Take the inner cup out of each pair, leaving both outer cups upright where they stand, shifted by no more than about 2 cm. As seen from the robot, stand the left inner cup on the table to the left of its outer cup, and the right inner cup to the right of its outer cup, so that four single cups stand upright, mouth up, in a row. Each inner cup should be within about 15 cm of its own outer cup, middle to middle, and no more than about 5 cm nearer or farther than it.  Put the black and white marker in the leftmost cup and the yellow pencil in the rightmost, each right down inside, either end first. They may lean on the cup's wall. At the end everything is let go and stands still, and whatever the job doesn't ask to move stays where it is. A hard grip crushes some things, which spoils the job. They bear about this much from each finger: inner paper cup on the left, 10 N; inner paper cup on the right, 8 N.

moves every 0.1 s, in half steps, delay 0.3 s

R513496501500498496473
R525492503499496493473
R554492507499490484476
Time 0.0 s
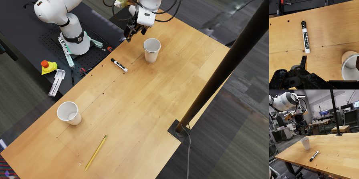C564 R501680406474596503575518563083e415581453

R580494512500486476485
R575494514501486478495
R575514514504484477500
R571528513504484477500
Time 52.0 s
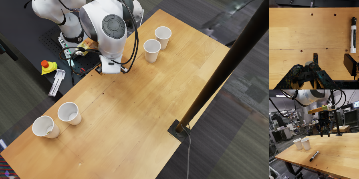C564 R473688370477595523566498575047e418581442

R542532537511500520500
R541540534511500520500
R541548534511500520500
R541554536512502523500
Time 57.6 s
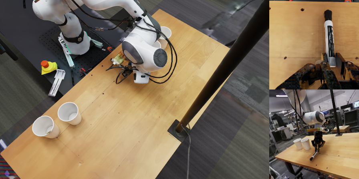C564 R488717388457582537562497578017e436591419

R510398535511460461490
R512404536511460461490
R516408538511460461490
R521412540512460459490
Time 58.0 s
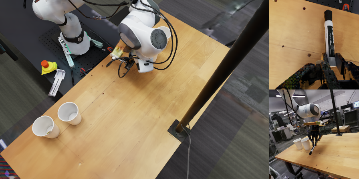C564 R492703391466588532544484589017e430585430

R527416543512460459490
R530420545512458459490
R535424549511458461490
R539426553509458460490
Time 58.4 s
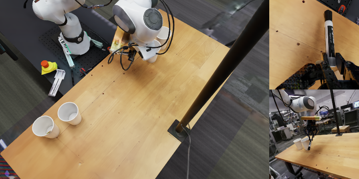C564 R496692394476592531524475594017e424582440

R544430558509456460490
R546434558510456458490
R549438557510456458490
R552442555510458458490
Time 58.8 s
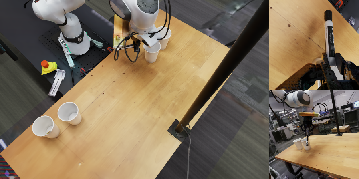C564 R503682401489595531496469595017e419581448

R557448554511458457490
R558452555511458457490
R563456555509458456490
R565460556509458456490
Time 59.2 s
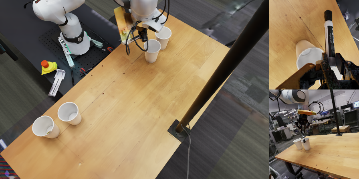C564 R509675407499594533474468591017e416581452

R566462559509458456490
R566466559509458456490
R566468559509458456490
R568472558509458456490
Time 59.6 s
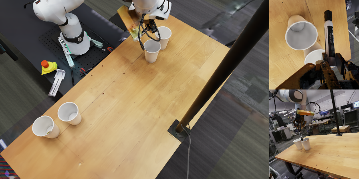C564 R520670416511591539447473580017e414581454

R567480555510460458490
R564486551510462463490
R556490541508468468490
R550490534508474473490
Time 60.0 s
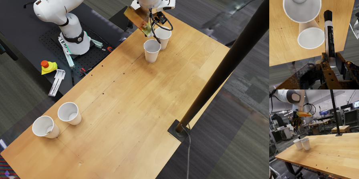C564 R529667425521587545427483567017e414581454

R547490528507478475490
R542488524508480477490
R539486520507482479490
R536486518508484482490
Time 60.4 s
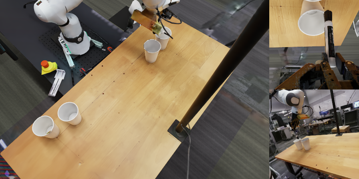C564 R534667430524584549418490557017e416581452

R533484515507488485490
R534484513507488485490
R535486514507488485490
R534486513507490485490
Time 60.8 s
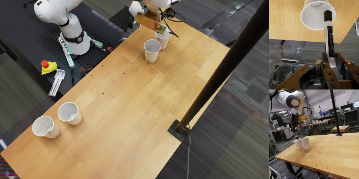C564 R537669433526581553414495550017e417581451

R530486511506492487490
R525484507505494489490
R523482506504494491490
R522480506504496491490
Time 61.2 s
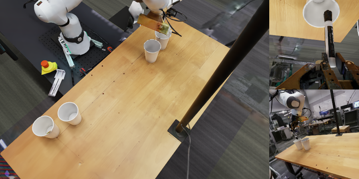C564 R538669434526580554412497547017e418581450

R522480506506496492490
R518484504505496494490
R512490503
R505496502
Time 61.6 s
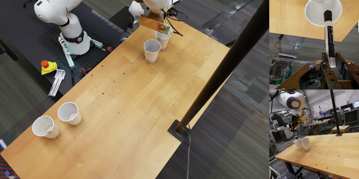C564 R539669434527579555411499546017e419581449

R498498504
R496498505
R494498504
R495498502
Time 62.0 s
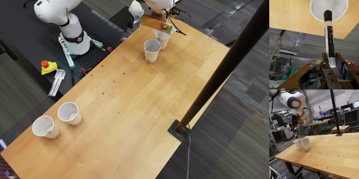C564 R542667434529578556411500545017e420581448

R496498500
R496498498
hold
hold
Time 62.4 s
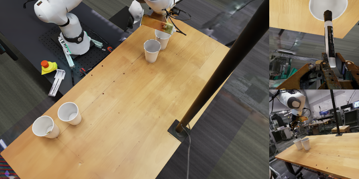C564 R542667435528577557411500545017e420581448

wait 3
R497508501
R497518501
R497546501
R497572501
R501596498
R504610500
R508590502
R507584503
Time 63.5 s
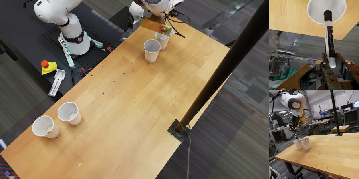C564 R540671435527577557410499544017e421581447

R509582504
R507578503
R506574505
R506562505
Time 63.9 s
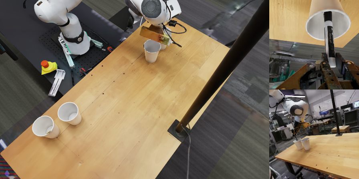C564 R540684434527577558410498544017e425582444

R506552505
R506538505
R506530505
R505522504
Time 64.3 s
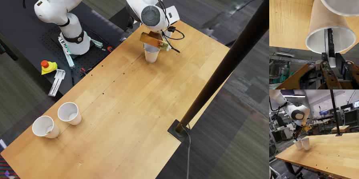C564 R540693434527577558410498544017e429583441

R505518504
R505516504495502498517
R504516506495502498517
R504516506496502498517
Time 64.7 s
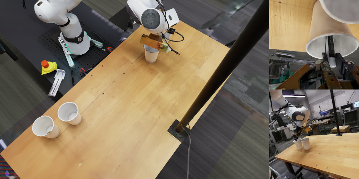C564 R541695434527577558410498544017e430583440

R501512507496500500510
R501508503
R500504500
hold
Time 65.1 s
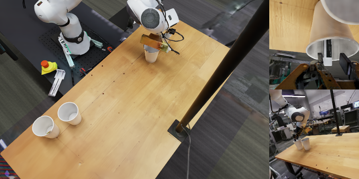C564 R541696434528577557411499545033e430583440

hold
hold
hold
hold
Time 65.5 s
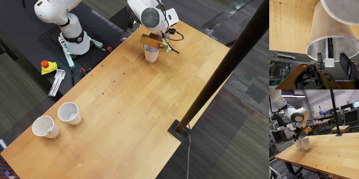C564 R541697435528578556411500545034e430583440

hold
R497486492
R492474488
R478438481
R463402474
R441376480501500503540
R427366486501502503540
R429388496498502504540
R433416502498502505539
R447454505499502506530
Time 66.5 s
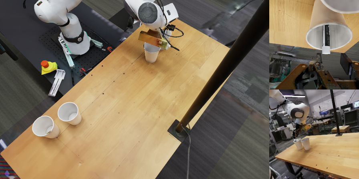C564 R538683432530577557411501545045e423582445

R462480502499500506521
R470496497501500507512
R477500496501500507500
R478498494501500507500
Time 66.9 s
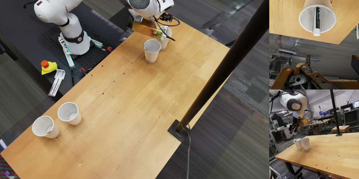C564 R532673433531577556411503545079e415580452

R480496495501500507500
R485494495
R490494498
R496494498
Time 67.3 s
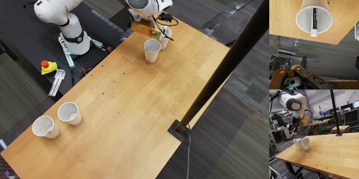C564 R530674433529577556411501545083e414580452

R500494500
hold
hold
hold
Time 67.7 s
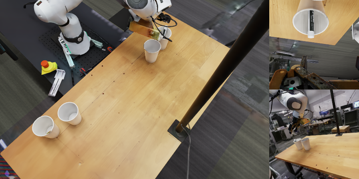C564 R529673432528578556411499545083e414580453

hold
hold
hold
hold
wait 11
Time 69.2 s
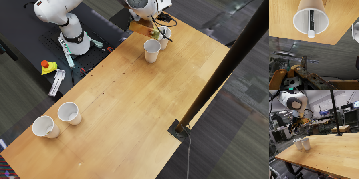C564 R529673432528578556411499545083e414580453

done
